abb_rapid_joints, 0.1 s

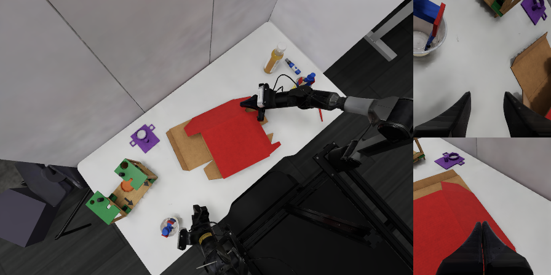R joints 16 100 -55 -84 -25 63, 414 -101 172, 59 62 -53, 73 -69 0, 0. L joints 2 47 -15 -11 26 -38, 204 305 127, 59 -5 -81, 61 -64 48, 38. Camera 280 197 948, 15 -13 -98, -62 -78 1
T_ROB_R: MoveAbsJ [16.0,99.5,-55.1,-83.7,-24.9,62.8], vmax, fine, tool0;
T_ROB_R: g_MoveTo 0.0;
T_ROB_L: MoveAbsJ [1.9,47.3,-15.4,-10.9,25.8,-37.7], vmax, fine, tool0;
T_ROB_L: g_MoveTo 37.7;

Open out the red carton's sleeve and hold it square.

T_ROB_L: MoveAbsJ [-6.3,52.6,-14.2,-15.4,19.4,-47.6], vmax, fine, tool0;
T_ROB_L: g_MoveTo 29.9;
